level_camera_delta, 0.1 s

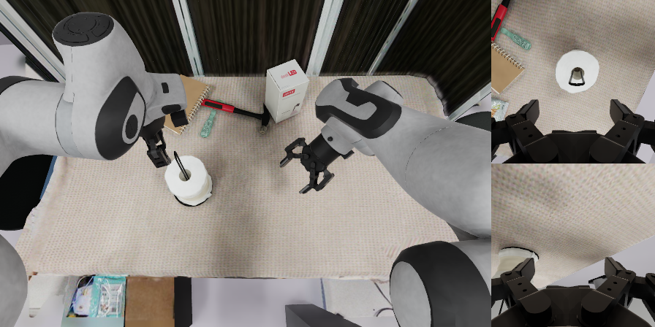R 117 765 257, -59 71 -38, 54 0 -84, 85. L -198 579 277, -1 100 1, 27 1 -96, 85. Camera 901, -2 93 37, 100 2 0

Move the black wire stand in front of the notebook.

R500500500500500500501 L499492496499500499499
